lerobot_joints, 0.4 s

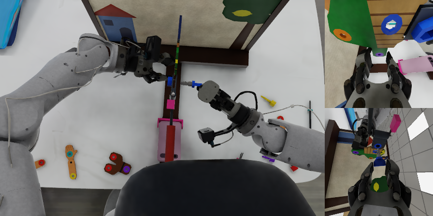R joints -20 -33 -27 -100 -144 51 20, 387 -74 273, 52 83 19, -27 -6 96, 34. L joints 12 -68 23 -49 48 -47 45, 458 5 199, -8 -95 -30, -100 8 2, 37. Camera 193 31 1072, 17 0 -99, 1 -100 0
{"right_j1.pos": -20.1, "right_j2.pos": -33.4, "right_j3.pos": -26.9, "right_j4.pos": -100.4, "right_j5.pos": -143.7, "right_j6.pos": 51.2, "right_j7.pos": 20.2, "right_grip.pos": 28, "left_j1.pos": 11.9, "left_j2.pos": -67.9, "left_j3.pos": 23.3, "left_j4.pos": -49.0, "left_j5.pos": 47.9, "left_j6.pos": -47.3, "left_j7.pos": 45.2, "left_grip.pos": 31}

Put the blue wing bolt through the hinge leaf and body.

{"right_j1.pos": -20.1, "right_j2.pos": -33.4, "right_j3.pos": -26.9, "right_j4.pos": -100.4, "right_j5.pos": -143.7, "right_j6.pos": 51.2, "right_j7.pos": 20.2, "right_grip.pos": 0, "left_j1.pos": 10.4, "left_j2.pos": -66.8, "left_j3.pos": 25.7, "left_j4.pos": -52.1, "left_j5.pos": 46.2, "left_j6.pos": -45.7, "left_j7.pos": 44.4, "left_grip.pos": 0}
